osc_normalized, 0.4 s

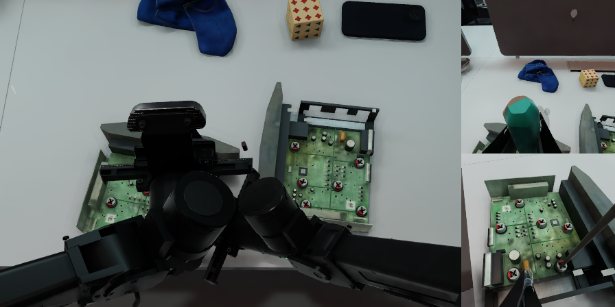R 230 70 64, 33 77 -55, 92 -39 1, 0. L 296 76 256, 96 5 -28, 5 -100 -1, 20. Camera 11 -2 847, 38 2 -93, 0 -100 -2

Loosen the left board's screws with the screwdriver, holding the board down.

[-0.001, -0.002, 0.000, -0.003, 0.002, 0.000, 1.00, -0.003, 0.010, 0.000, 0.004, -0.002, 0.370, 1.00]
